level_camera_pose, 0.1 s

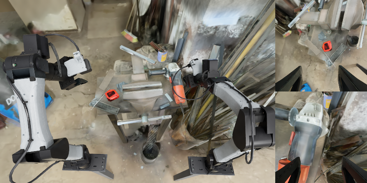R 282 751 545, -22 72 66, 93 -4 36, 63. L -222 523 393, 43 77 48, 35 35 -87, 56. Camera 892, -1 86 52, 100 1 0
R570688386478572566593496536063 L445631348543577548535535413056

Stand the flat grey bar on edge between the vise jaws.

R578685385484565574596494526064 L446629348547574548532536412056
